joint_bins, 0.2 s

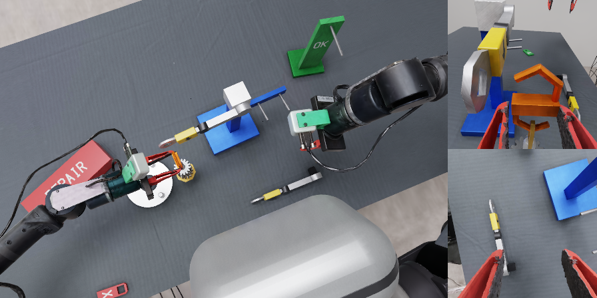R joints 52 116 -34 6 -64 8, 299 -185 276, 10 44 -89, 97 -25 -1, 41. L joints -19 124 -62 113 -25 -88, 364 87 226, 1 -98 -19, -100 -2 3, 36. Camera 204 34 919, 21 -9 -97, -39 -92 0

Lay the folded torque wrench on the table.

135 158 103 139 128 111 108 130 120 131 124 125 134 0
